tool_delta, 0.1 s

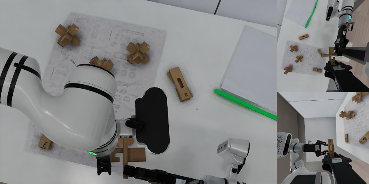R -16 725 58, -98 -2 22, -2 100 1, 27. L -63 712 89, -3 100 -4, 3 -4 -100, 27. Camera 949, 0 96 29, 100 0 0

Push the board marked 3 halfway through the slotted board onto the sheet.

R499498501501500500473 L504501500500502500473
